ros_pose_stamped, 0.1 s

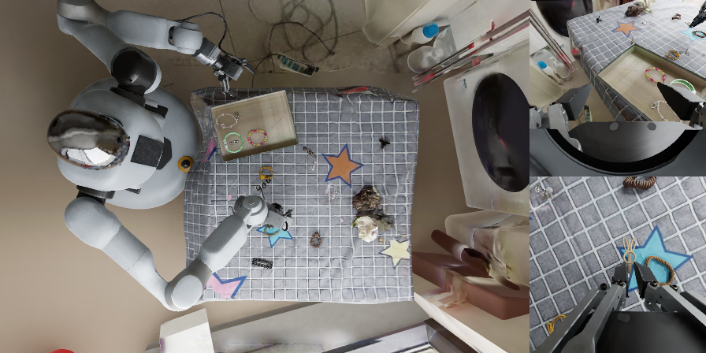R 573 -71 44, 42 -4 -91, -11 -99 0, 14. L 295 335 156, 79 -20 -59, -25 -97 -1, 98. Camera 365 46 1979, 5 1 -100, 94 33 5
right_pose: {position: {x: 0.5733, y: -0.0713, z: 0.0438}, orientation: {x: 0.975, y: -0.052, z: 0.217, w: 0.009}}
right_gripper: {position: 0.0139}
left_pose: {position: {x: 0.2954, y: 0.3353, z: 0.1555}, orientation: {x: 0.884, y: -0.113, z: 0.451, w: 0.054}}
left_gripper: {position: 0.0984}

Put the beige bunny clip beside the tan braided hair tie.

right_pose: {position: {x: 0.5581, y: -0.0729, z: 0.0497}, orientation: {x: 0.975, y: 0.028, z: 0.218, w: -0.009}}
right_gripper: {position: 0.0000}
